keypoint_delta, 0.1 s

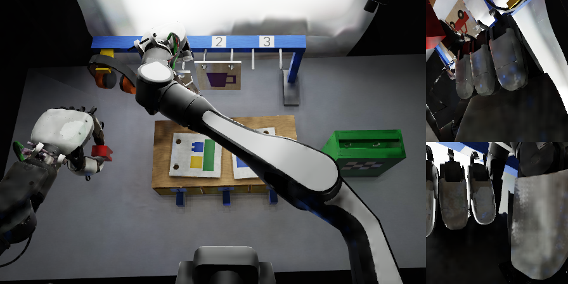R -150 676 422, -43 90 2, -7 -2 -100, 5, tips 40 89 65, 42 58 70, 26 76 4, 40 74 -8, 53 73 -26. L -280 649 229, 63 78 7, -1 -9 100, 20, tips 37 -96 70, 36 -50 71, 20 -73 12, 33 -72 -2, 47 -71 -16. Camera 862, -7 93 35, 100 7 0

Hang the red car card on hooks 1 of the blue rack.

R499502501500500495500501505t500500500i500500500 L500500500500502480499499520t500500500
